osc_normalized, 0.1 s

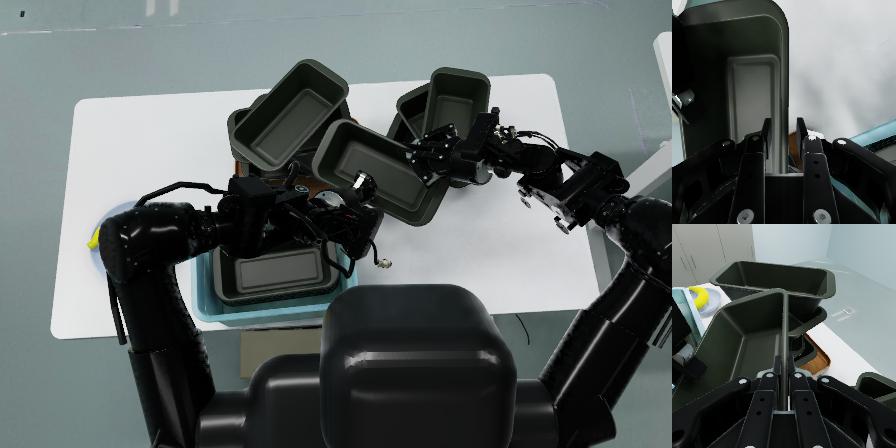R 483 -106 263, 45 75 -49, 86 -51 2, 8. L 393 -34 228, 38 -48 -79, -69 42 -59, 27. Camera 6 41 1227, 33 -1 -94, -5 -100 -1

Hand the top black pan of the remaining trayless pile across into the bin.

[0.000, 0.000, -0.002, 0.000, 0.000, 0.000, 1.00, 0.001, 0.002, 0.003, -0.002, -0.002, -0.009, 1.00]
